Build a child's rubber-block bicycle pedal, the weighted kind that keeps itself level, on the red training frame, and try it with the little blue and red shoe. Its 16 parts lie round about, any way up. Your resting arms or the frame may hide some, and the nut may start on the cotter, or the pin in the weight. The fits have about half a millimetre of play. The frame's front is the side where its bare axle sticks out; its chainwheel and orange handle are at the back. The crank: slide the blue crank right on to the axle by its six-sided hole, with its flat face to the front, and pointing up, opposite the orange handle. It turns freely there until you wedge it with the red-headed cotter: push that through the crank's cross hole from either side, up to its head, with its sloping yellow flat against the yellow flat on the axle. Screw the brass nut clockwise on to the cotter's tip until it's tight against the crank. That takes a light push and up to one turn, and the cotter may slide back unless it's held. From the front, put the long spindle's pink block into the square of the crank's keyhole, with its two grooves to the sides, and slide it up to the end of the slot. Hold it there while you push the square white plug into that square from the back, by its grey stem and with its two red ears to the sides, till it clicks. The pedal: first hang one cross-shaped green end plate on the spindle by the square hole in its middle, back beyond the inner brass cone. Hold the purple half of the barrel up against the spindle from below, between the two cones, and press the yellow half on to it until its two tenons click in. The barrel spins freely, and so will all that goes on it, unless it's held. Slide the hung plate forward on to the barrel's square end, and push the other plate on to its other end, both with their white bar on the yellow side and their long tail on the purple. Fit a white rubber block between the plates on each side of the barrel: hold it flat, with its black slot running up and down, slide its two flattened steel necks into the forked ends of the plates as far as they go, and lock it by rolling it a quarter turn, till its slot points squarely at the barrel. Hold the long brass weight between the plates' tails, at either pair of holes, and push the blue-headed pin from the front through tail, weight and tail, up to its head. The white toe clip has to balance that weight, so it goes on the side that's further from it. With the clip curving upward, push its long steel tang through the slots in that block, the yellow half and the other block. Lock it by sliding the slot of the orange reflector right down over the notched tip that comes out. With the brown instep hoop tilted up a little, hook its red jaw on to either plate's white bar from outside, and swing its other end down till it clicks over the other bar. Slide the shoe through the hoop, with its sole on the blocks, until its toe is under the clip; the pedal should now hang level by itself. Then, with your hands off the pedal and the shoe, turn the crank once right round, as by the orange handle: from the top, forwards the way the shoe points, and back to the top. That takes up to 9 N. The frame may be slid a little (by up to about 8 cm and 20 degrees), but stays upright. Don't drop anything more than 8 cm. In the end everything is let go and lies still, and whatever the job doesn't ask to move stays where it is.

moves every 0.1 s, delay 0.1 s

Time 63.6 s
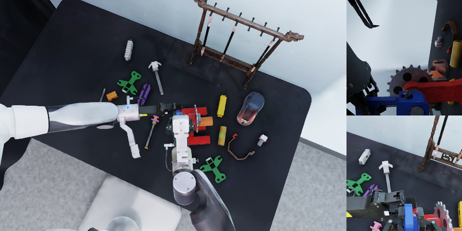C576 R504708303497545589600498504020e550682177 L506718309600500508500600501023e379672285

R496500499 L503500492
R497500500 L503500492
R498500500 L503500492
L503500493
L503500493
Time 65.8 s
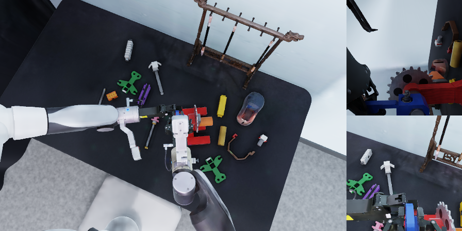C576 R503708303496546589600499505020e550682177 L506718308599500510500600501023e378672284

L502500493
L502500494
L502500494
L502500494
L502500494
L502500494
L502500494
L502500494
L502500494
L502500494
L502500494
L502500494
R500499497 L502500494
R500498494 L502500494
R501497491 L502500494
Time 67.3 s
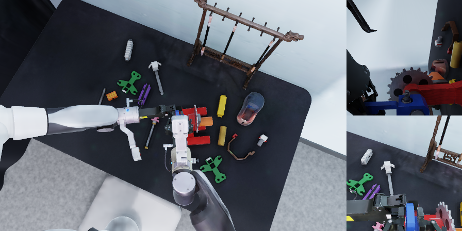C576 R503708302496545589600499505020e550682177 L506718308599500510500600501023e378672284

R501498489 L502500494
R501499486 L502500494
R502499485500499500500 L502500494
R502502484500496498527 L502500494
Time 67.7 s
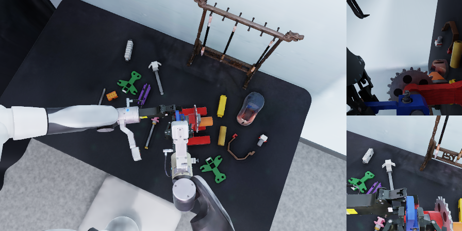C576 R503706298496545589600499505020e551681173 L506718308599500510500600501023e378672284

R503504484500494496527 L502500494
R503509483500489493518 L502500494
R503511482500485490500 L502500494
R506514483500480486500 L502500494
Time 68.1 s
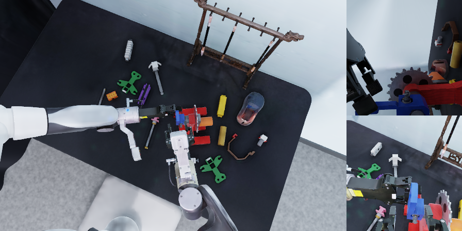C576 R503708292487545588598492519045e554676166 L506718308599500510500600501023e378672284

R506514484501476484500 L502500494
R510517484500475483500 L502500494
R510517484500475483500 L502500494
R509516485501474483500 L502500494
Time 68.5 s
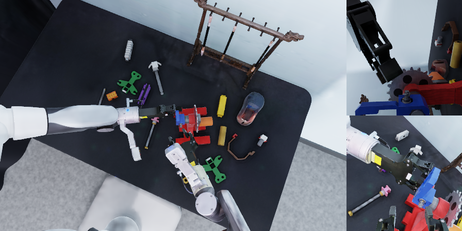C576 R503714285466550580580471552045e557667160 L506718308599500510500600501023e378672284

R508516485501474483500 L502500494
R508516486501474482500 L502500494
R507516486501474482500 L502500494
R506515487501474483500 L502500494
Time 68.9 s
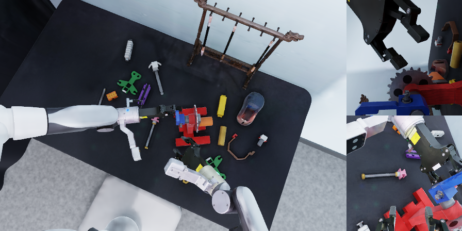C576 R505721278451559564544454577045e559663161 L506718308599500510500600501023e378672284

R505515486501473484500 L502500494
R505515486501473483500 L502500494
R504515487501473483500 L502500494
R503515487501473484500e498504517 L502500494
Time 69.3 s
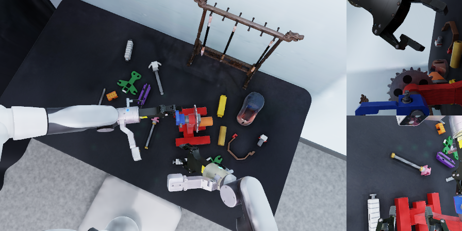C576 R507727271445572543499448585045e559663167 L506718308599500510500600501023e378672284

R503515486501473484500e497505517 L502500494
R502515486501473484500 L502500494
R502515486502473483500 L502500494
R503515486502473483500 L502500494
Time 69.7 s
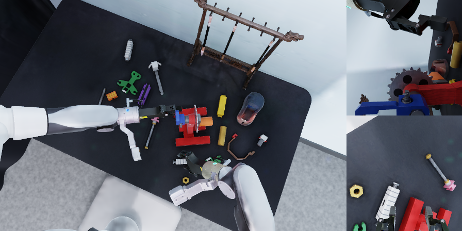C576 R508734265451584523454453575045e558664174 L506718308599500510500600501023e378672284

R503516485501473484500 L502500494
R502516485500472484500 L502500494
R502516484500472483500 L502500494
R501515485501472483500 L502500494
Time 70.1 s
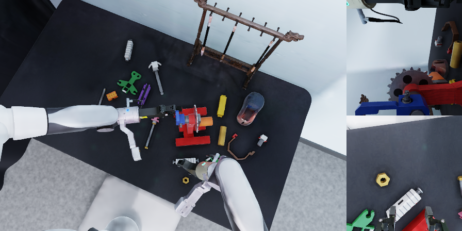C576 R510740258467594508419468548045e557663180 L506718308599500510500600501023e378672284

R500515484501472484500 L502500494
R500514485501474485500e498492514 L502500494
R500513486500476486500e498490514 L502500494
R502510488500480488500 L502500494
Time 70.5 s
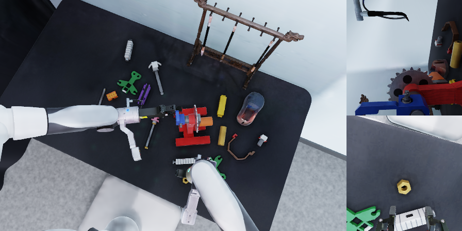C576 R511747252489599501402489513045e556663185 L506718308599500510500600501023e378672284

R501509490500483490500 L502500494
R499506493500490495500 L502500494
R497503496500496499500e500494503 L502500494
R499502497e501493502 L502500494
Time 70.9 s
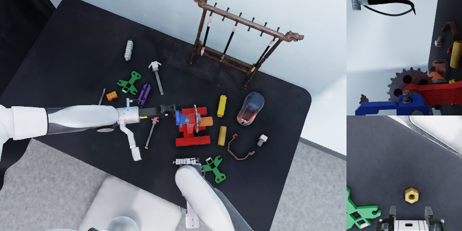C576 R512749249500600500400500495045e555662188 L506718308599500510500600501023e378672284

L502500494
L502500494
L502500494
L502500494
L502500494
L502500494
L502500494
L502500494
L502500494
L502500494
R499507499 L502500494
R498512498499499500500 L502500494
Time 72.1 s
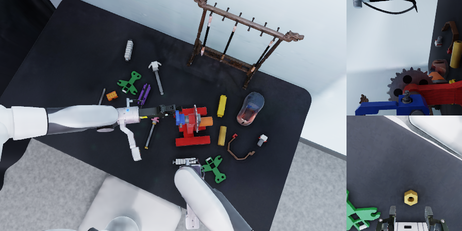C576 R512750249500600500400500494045e555660189 L506718308599500510500600501023e378672284

R498512496 L502500494
R499510498e498496507 L502500494
R500510499e499494507 L502500494
R502507502 L502500494
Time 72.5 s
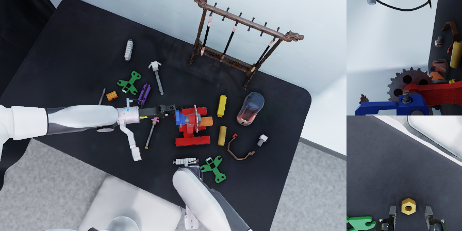C576 R511754248499600499400499493045e555661190 L506718308599500510500600501023e378672284

R501507502 L502500494
R500506501 L502500494
R500507499 L502500494
R500507500 L502500494
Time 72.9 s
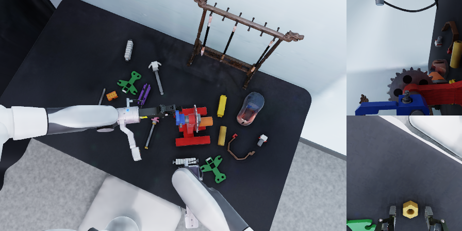C576 R511757248500600499400500493045e554661191 L506718308599500510500600501023e378672284

R500506500e498496506 L502500494
R499503500e499495506 L502500494
R502499502 L502500494
R501499502 L502500494
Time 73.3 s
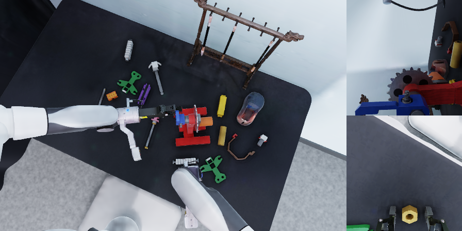C576 R511759248499600499400499493045e554660192 L506718308599500510500600501023e378672284

L502500494
L502500494
L502500494
L502500494
L502500494
L502500494
L502500494
L502500494
L502500494
L502500494
R500500500499500500460 L502500494
R500500500499500500460 L502500494
R500500500500500500466 L502500494
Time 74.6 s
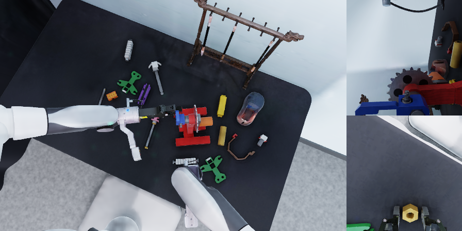C576 R511758248500600498400500493028e554660192 L506718308599500510500600501023e378672284

R500500499500500500478 L502500494
R500500499500500500478 L502500494
R500500499500500500478 L502500494
L502500494
L502500494
L502500494
L502500494
L502500494
L502500494
L502500494
L502500494
L502500494
L502500494
L502500494
L502500494
L502500494
R500495501 L502500494
R500489501 L502500494
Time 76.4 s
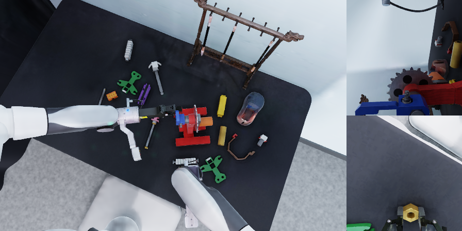C576 R511758248500600499400500493023e554660192 L506718308599500510500600501023e378672284

R499481505504501502490 L502500494
R499478508508503503490 L502500494
R499475513513505505490 L502500494
R498474516516506507490 L502500494
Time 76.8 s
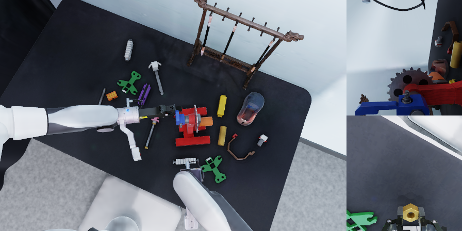C576 R511752250497600506400497496023e556657187 L506718308599500510500600501023e378672284

R498475520521508510490 L502500494
R497478522524509512490 L502500494
R497481520525509513490 L502500494
R497481521525509513490 L502500494
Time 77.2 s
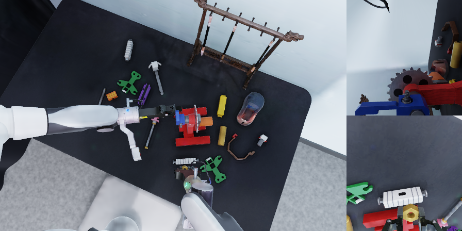C576 R509742260486591539401483504023e560657172 L506718308599500510500600501023e378672284

R497482520525510513490 L502500494
R497482521526510512490 L502500494
R496483519525510512490 L502500494
R496485519524509513490 L502500494
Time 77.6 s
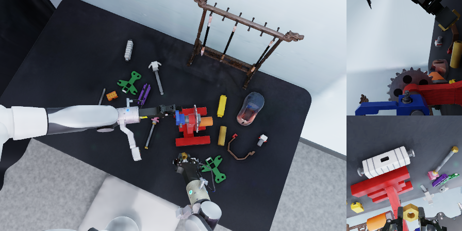C576 R509732271480565573407464507023e560659160 L506718308599500510500600501023e378672284

R495485519525509513490 L502500494
R497486520525509513490 L502500494
R494488519523508512490 L502500494
R495488521522508511490 L502500494
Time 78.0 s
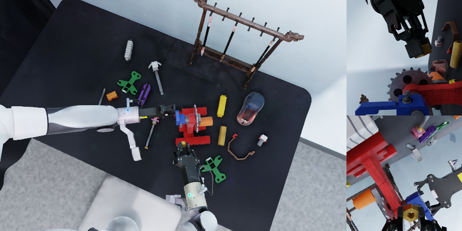C576 R508723280483529594416446501023e558666160 L506718308599500510500600501023e378672284

R494490520518506509490 L502500494
R495493518515505507490 L502500494
R496494516510503505490 L502500494
R496497513506502504490 L502500494
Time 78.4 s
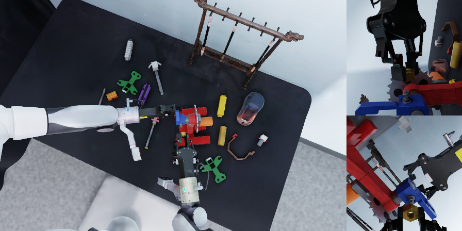C576 R507719287490503599422437494023e554676167 L506718308599500510500600501023e378672284

R499497508504501502490 L502500494
R499499503 L502500494
L502500494
L502500494
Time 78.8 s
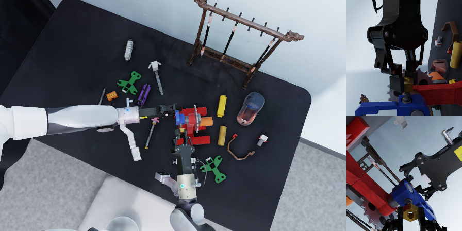C576 R506718290491498600424436492023e553679169 L506718308599500510500600501023e378672284

L502500494
L502500494
L502500494
L502500494
L502500494
L502500494
L502500494
L502500494
L502500494
R500501501 L502500494
R500502502499500500490 L502500494
R500502503 L502500494
R501502503499499499490 L502500494
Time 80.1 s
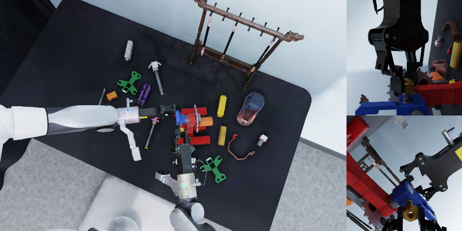C576 R506718290491499600424436492023e553679169 L506718308599500510500600501023e378672284

R501500503 L502500494
R501499503 L502500494
R500499503 L502500494
R500500503 L502500494
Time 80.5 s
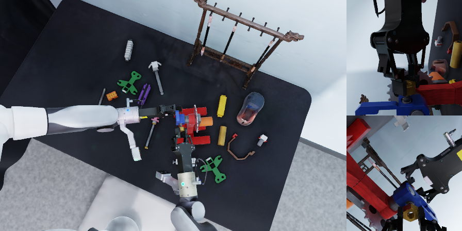C576 R506719291490499599423436492023e553679170 L506718308599500510500600501023e378672284

R500500503 L502500494
R500500503 L502500494
R500500503 L502500494
R500499503 L502500494
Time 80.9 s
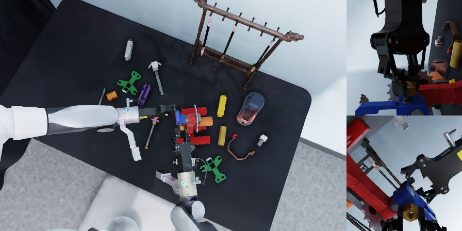C576 R506719292490499599423436492023e553679170 L506718308599500511500600501023e378672284

R500499502 L502500494
R500499502 L502500493
R500499502 L502500493
R500499502 L502500493
R500499502 L502500493
R500499502 L502500493
R500499502 L502500493
R500499502 L502500493
R500499502 L502500493
R500499502 L502500493
R500499502 L502500493
R500499501 L502500493
R501499499 L502500493
R501499500 L502500493
R500498501 L502500494
R500498502 L502500494
L502500494
L502500494
R500499500 L502500494
L502500494
L502500494
L502500494
R500499500 L502500494
L502500494
L502500494
R499500500 L502500494
L502500494
L502500494
R499501500 L502500494
R500501500 L502500494
L502500494
L502500494
R500500500 L502500494
L502500494
L502500494
L502500494
R499500501 L502500494
R499501501 L502500494
R499501501 L502500494
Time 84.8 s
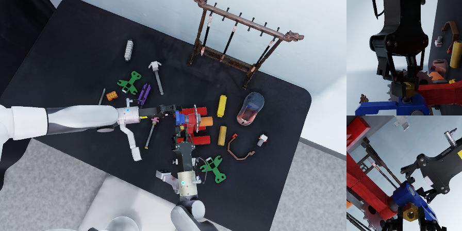C576 R506719292490499600423436492023e553679170 L506718308599500510500600501023e378672284

L502500494
L502500494
L502500494
L502500494
L502500494
L502500494
L502500494
L502500494
L502500494
L502500494
L502500494
L502500494
L502500494
R499500501 L502500494
R499500502 L502500494
R500500503 L502500494
R500500503 L502500494
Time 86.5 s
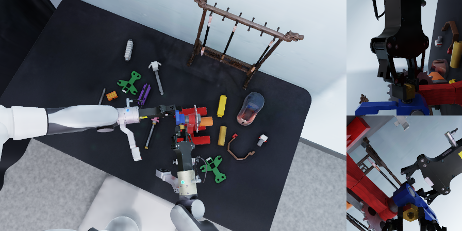C576 R506719293490499600423436492023e552679171 L506718308599500510500600501023e378672284

R500500504 L502500494
R500500504 L502500494
R500500504 L502500493
R500500503 L502500493
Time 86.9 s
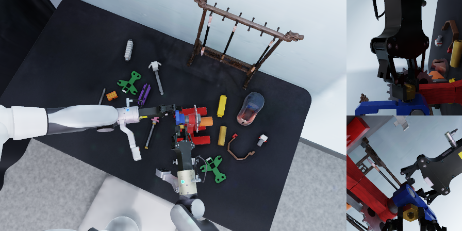C576 R506719293490499600423436492023e552680171 L506718308599500511500600501023e378672284

R500500503 L502500493
R500500503 L502500492
R500500502 L502500492
R500500502 L502500492
R500500502 L502500492
R500500502 L502500492
R500500502 L502500492
R500500502 L502500492
R500500502 L502500492
R500500502 L502500492
R500500502 L502500492
R500499502498500512490 L502500492
R500499501497500523490 L502500492
R500499500497500526490 L502500491
R500500500498500526490 L502500491
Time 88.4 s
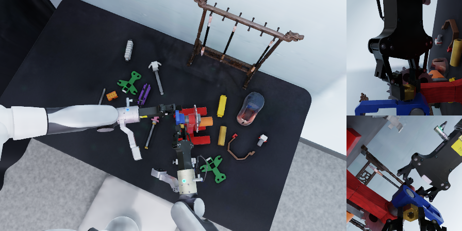C576 R506719294490500600438421494023e551681170 L505718309599500511499600501023e378672284

R500500501498500527490 L502500491
R500500501498500527490 L502500492
R499500501497500526490 L502500492
R499500501497500526490 L502500492
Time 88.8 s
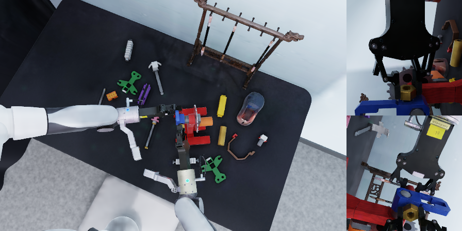C576 R506719293490499600473404496023e550684166 L506718308599500511499600501023e378672284

R499499501498500527490 L502500492
R499499501498499527490 L502500492
R499499501498499527490 L502500492
R499499501497500527490 L502500492
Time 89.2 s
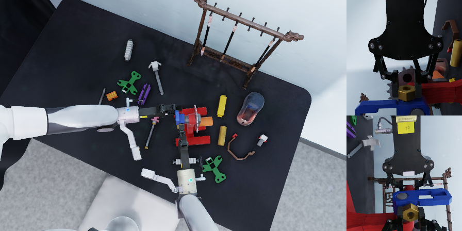C576 R506718294490498600512401499023e548687164 L506718308599500511499600501023e378672284

R499499501497500526490 L502500492
R498499501498500526490 L502500492
R498499501498499527490 L502500492
R498498501498499527490 L502500492
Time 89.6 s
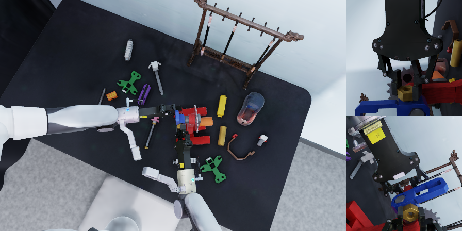C576 R506718294491498600549413503023e546690162 L506718308599500511499600501023e378672284

R498498501498499526490 L502500492
R498498501498500527490 L502500492
R498498501498499527490e491510494 L502500492
R498498501498499526490 L502500492
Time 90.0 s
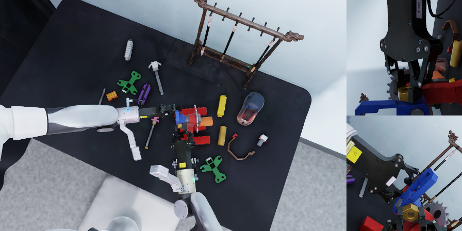C576 R506718294492498600579438505023e543693160 L506718308599500511499600501023e378672284

R498498501498499526490 L502500492
R498498501498499527490 L502500492
R499497501498499527490 L502500492
R499497501498500526490 L502500492
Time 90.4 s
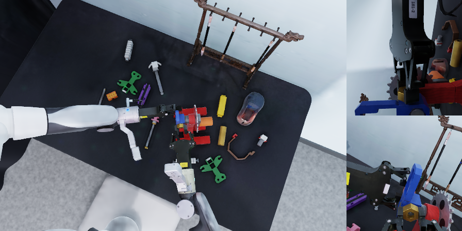C576 R506718294492498600596473507023e541695158 L506718308599500511499600501023e378672284

R499497501498500526490 L502500493
R499497501498499526490 L502500493
R499497502499499526490 L502500493
R499497502499500526490 L502500493
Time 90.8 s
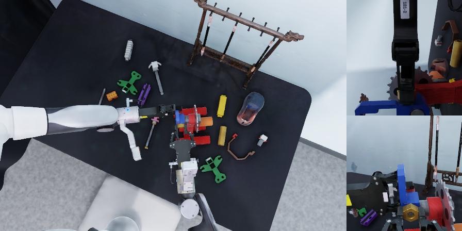C576 R506718294493498600599512507023e538697157 L506718308599500511500600501023e378672284

R499497501498499526490 L502500493
R499496501498499527490 L502500493
R499496502499500527490 L502500493
R500497502499500526490 L502500493
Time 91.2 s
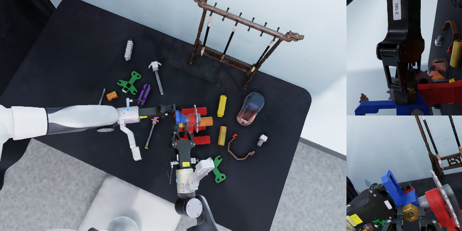C576 R506718294493499600587549506023e536700156 L506718308599500511500600501023e378672284

R500497501498499526490 L502500493
R500496501498499526490 L502500493
R500496501499499526490 L502500493
R500496502499500526490 L502500493
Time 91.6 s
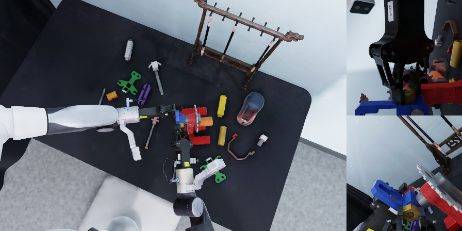C576 R506718294493499600562579505023e533702154 L506718308599500511500600501023e378672284

R500497502498500526490 L502500493
R501497501498500527490 L502500493
R501497501499499527490e485509495 L502500493
R501497501499500527490 L502500493
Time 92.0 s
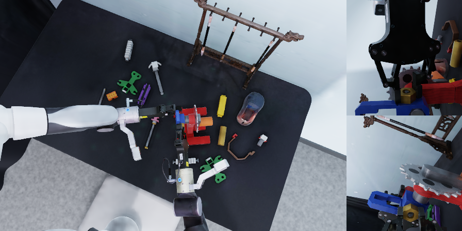C576 R506718294493500600527596502023e529704152 L506718308599500511499600501023e378672284

R501497501498500527490 L502500493
R501497501498500526490 L502500493
R501497501498500526490 L502500493
R501497501498500527490 L502500493
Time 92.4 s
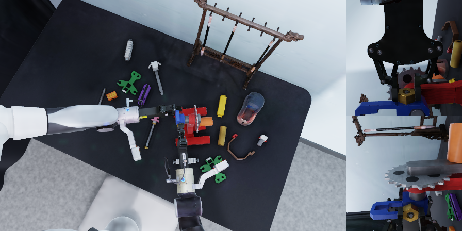C576 R506718295493500600488599499023e523707151 L506718308599500511499600501023e378672284

R501497501499500527490 L502500493
R501498501499500526490 L502500493
R501498501498500526490e466513497 L502500493
R502498501498500527490e459515498 L502500494
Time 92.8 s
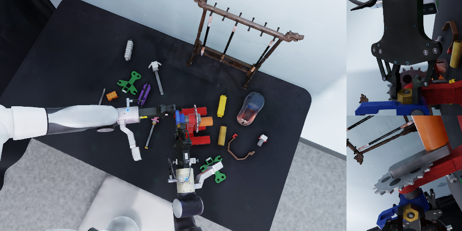C576 R506718295493501600452588496023e518710149 L506718308599500511499600501023e378672284

R502498501500501518490 L502500494
R502498501501500505490 L502500494
R502498501 L502500494
R502498501 L502500494
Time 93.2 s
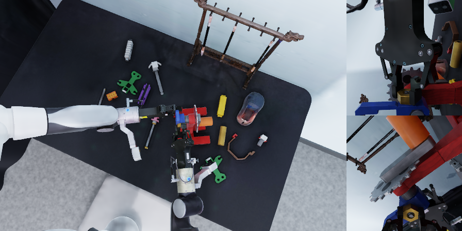C576 R506718295492500600436577495023e508713149 L506718308599500511499600501023e378672284

R502498501 L502500494
R501498501 L502500494
R501498501 L502500494
R501498501 L502500494
R502498501 L502500494
R502498501 L502500494
R501498501 L502500494
R501498501 L502500494
R502498501 L502500494
R501499501 L502500494
R499500501 L502500494
R499500501500500500514e488504501 L502500494
R500500501500500500512e488504501 L502500494
R500500501500500501510 L502500494
